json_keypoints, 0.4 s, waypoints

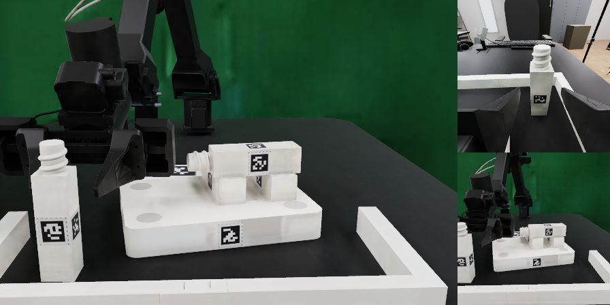R 548 -159 74, 95 -12 -27, -12 -99 0, 55. Camera 1009 -67 230, -96 13 -26, 13 99 1
{"arm": {"points": [433.4, -144.7, 106.8, 552.6, -121.8, 73.8, 543.2, -196.4, 73.9]}}

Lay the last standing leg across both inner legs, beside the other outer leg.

{"arm": {"points": [456.8, -146.7, 104.1, 575.9, -125.0, 70.9, 566.3, -198.4, 70.8]}}
